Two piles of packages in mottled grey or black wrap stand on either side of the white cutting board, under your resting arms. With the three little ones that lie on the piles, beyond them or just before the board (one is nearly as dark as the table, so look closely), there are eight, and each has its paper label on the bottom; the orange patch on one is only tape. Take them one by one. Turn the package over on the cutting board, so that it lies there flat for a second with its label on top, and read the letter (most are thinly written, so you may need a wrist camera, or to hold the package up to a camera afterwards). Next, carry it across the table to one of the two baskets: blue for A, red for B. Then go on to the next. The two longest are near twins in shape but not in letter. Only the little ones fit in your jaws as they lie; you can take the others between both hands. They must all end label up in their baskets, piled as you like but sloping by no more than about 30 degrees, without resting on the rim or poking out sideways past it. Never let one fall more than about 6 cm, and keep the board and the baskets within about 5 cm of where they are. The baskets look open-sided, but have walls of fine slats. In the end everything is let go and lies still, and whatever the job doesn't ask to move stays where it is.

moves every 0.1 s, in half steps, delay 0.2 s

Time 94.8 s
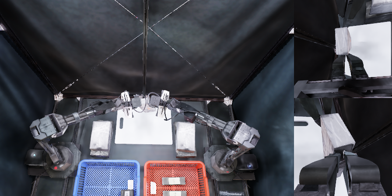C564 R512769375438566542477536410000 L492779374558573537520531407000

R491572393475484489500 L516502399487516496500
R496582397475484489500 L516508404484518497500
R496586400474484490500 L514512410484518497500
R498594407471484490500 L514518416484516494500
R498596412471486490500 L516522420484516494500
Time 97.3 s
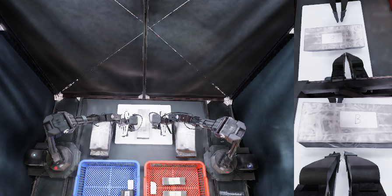C564 R516808351438578503499503400000 L488813348559581497499497400000

R514530515495500493500 L497488527
R514528515494500495500 L497488530
R515526516494502495500 L497488527
R515528511494502495500 L495488520
R513530504494502495500 L497488516
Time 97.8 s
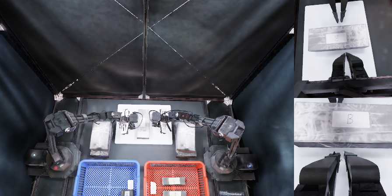C564 R516808355438578503500503400000 L488813352559581497498498400000

R513528501494502495500 L496490513
R516528501494502495500 L495490514
R516528501495502493500 L496490513
R516528501494502495500 L498488511
R511522499496500496500 L499490507
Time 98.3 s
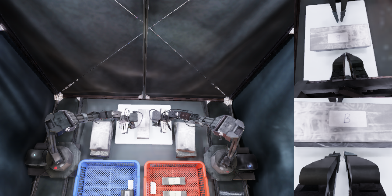C564 R516808356438579502499503400000 L487813353559581497498498400000

R508514500 L501492501
R504508498 L503490503
R503506497 L500492503
R503502497 L500496500
R503502497
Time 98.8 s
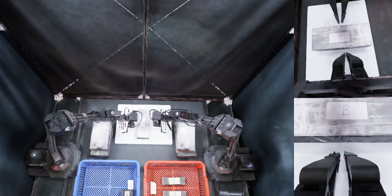C564 R518811356439580501499501400000 L487813354559581498498499400000

hold
R504504498
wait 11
R490498508 L504500504
R484500509 L509500508
R467496513 L520498510
R454492515 L532498510499498499500
R452488505502496504500 L533500502
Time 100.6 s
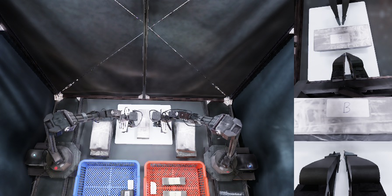C564 R517812356440580501499500400000 L488811355560580498497500400000

R454484494503494505500 L534498493499502499500
R464478492503494505500 L525494487
R470474492502496504500 L522492485
R475460486 L523474480500504497500
R478444483503496505500 L526458475
